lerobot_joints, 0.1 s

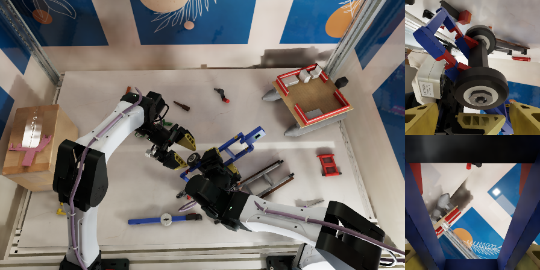R joints 60 90 45 0 62 -91, 297 -79 146, 93 -14 -33, 34 63 70, 64. L joints -22 124 101 -77 61 -90, 303 23 146, -41 -78 -48, 91 -37 -18, 59. Camera -37 -10 905, 48 -1 -88, -2 -100 0
{"right_j1.pos": 60.5, "right_j2.pos": 89.9, "right_j3.pos": 45.2, "right_j4.pos": 0.2, "right_j5.pos": 62.5, "right_j6.pos": -91.5, "right_grip.pos": 69, "left_j1.pos": -22.1, "left_j2.pos": 123.9, "left_j3.pos": 101.0, "left_j4.pos": -77.2, "left_j5.pos": 60.7, "left_j6.pos": -89.6, "left_grip.pos": 63}

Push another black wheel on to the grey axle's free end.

{"right_j1.pos": 60.5, "right_j2.pos": 89.9, "right_j3.pos": 45.2, "right_j4.pos": 0.2, "right_j5.pos": 62.5, "right_j6.pos": -91.5, "right_grip.pos": 25, "left_j1.pos": -20.2, "left_j2.pos": 126.1, "left_j3.pos": 104.3, "left_j4.pos": -82.0, "left_j5.pos": 59.9, "left_j6.pos": -86.2, "left_grip.pos": 63}
